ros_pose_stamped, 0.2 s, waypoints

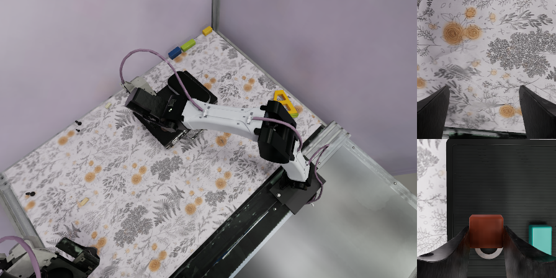R 503 -64 129, 71 3 -71, 6 -100 2, 31. L 265 333 198, 54 6 -84, 10 -99 -1, 70. Camera 152 -10 765, 24 -20 -95, -66 -75 0
right_pose: {position: {x: 0.5027, y: -0.0642, z: 0.1289}, orientation: {x: -0.923, y: -0.033, z: -0.384, w: 0.001}}
right_gripper: {position: 0.0310}
left_pose: {position: {x: 0.2647, y: 0.3328, z: 0.1980}, orientation: {x: -0.958, y: -0.046, z: -0.283, w: 0.019}}
left_gripper: {position: 0.0697}

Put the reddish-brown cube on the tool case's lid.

right_pose: {position: {x: 0.5345, y: -0.0626, z: 0.1261}, orientation: {x: -0.923, y: -0.053, z: -0.381, w: 0.021}}
right_gripper: {position: 0.0000}
left_pose: {position: {x: 0.2644, y: 0.3328, z: 0.1980}, orientation: {x: -0.958, y: -0.047, z: -0.283, w: 0.020}}
left_gripper: {position: 0.0704}
